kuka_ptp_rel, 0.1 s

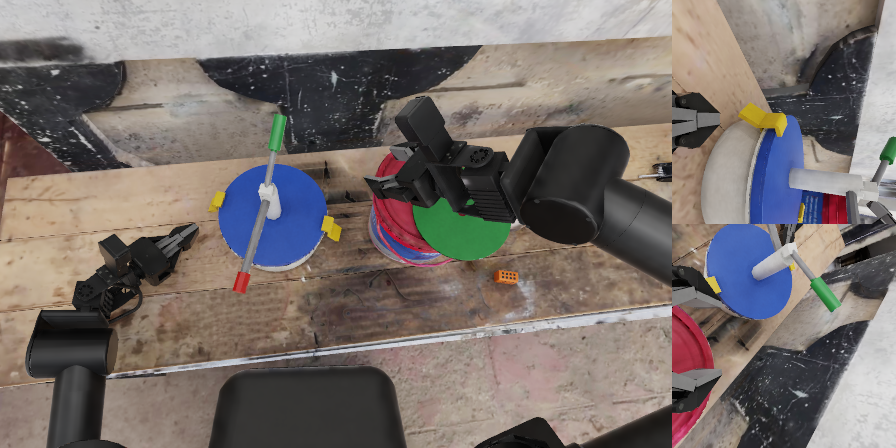R joints 53 -119 -64 -121 -111 43 -9, 464 -124 250, 48 50 -72, 76 -65 6, 62. L joints 21 25 13 -118 16 19 -46, 420 241 43, 69 -67 -27, -69 -72 -1, 0. Camera 151 -4 865, 33 -6 -94, -2 -100 5

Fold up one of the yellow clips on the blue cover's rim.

R: PTP_REL {A1 5.75, A2 -0.15, A3 1.24, A4 -6.09, A5 5.88, A6 -11.11, A7 -8.43}
R: GRIP(60.9)
